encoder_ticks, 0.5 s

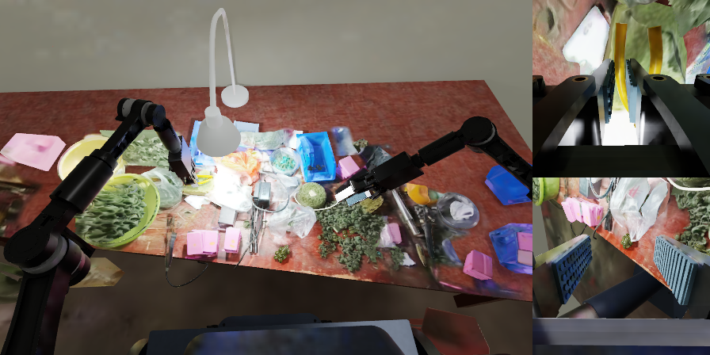R joints -5 28 -81 133 80 3, 422 -224 225, -12 70 -71, 12 -70 -71, 54. L joints 5 80 -29 89 -83 66, 587 257 76, 2 -6 -100, 100 9 1, 10. Camera 65 18 946, 52 -2 -85, -4 -100 0
1986,2363,1127,3563,2955,2079,54,2105,2962,1720,3056,1103,2799,10

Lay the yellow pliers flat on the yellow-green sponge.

1986,2363,1127,3563,2955,2079,56,2121,2978,1744,3058,1116,2806,25
